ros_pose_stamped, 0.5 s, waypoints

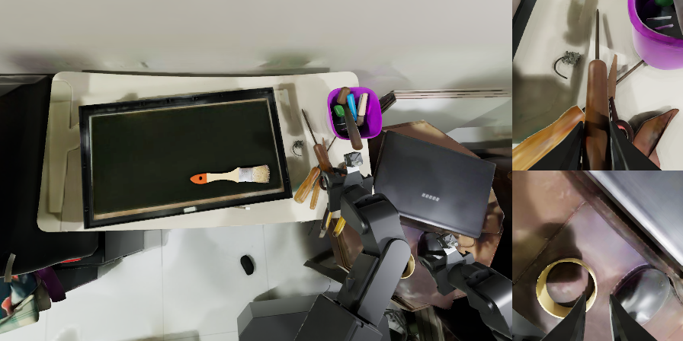R 429 -195 89, 32 8 -94, 36 -93 5, 22. L 656 52 150, 67 14 -73, 21 -98 0, 25. Camera 562 302 768, 18 -11 -98, -9 -99 10
right_pose: {position: {x: 0.4288, y: -0.1955, z: 0.0888}, orientation: {x: -0.968, y: -0.187, z: -0.169, w: 0.007}}
right_gripper: {position: 0.0218}
left_pose: {position: {x: 0.6564, y: 0.0516, z: 0.1505}, orientation: {x: -0.925, y: -0.098, z: -0.364, w: 0.039}}
left_gripper: {position: 0.0251}

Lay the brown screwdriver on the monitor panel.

right_pose: {position: {x: 0.4301, y: -0.1949, z: 0.0935}, orientation: {x: -0.966, y: -0.192, z: -0.173, w: 0.006}}
right_gripper: {position: 0.0221}
left_pose: {position: {x: 0.6485, y: 0.0523, z: 0.1677}, orientation: {x: -0.925, y: -0.099, z: -0.364, w: 0.038}}
left_gripper: {position: 0.0171}
